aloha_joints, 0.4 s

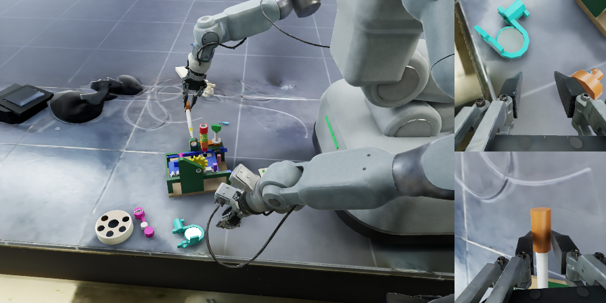R joints -46 54 -2 83 132 13 63, 497 -280 112, 29 4 -96, -95 -15 -29, 22. L joints 61 -34 18 -94 -54 20 -3, 374 229 76, 45 -34 -82, -45 -89 12, 38. Camera 368 863 873, -1 -76 -65, -100 2 0
[1.064, -0.587, 0.323, -1.638, -0.947, 0.355, -0.048, 0.37, -0.798, 0.943, -0.041, 1.440, 2.296, 0.220, 1.093, 0.22]

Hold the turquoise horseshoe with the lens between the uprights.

[1.069, -0.711, 0.209, -1.682, -1.170, 0.528, -0.393, 0.24, -0.798, 0.943, -0.041, 1.440, 2.296, 0.220, 1.093, 0.00]
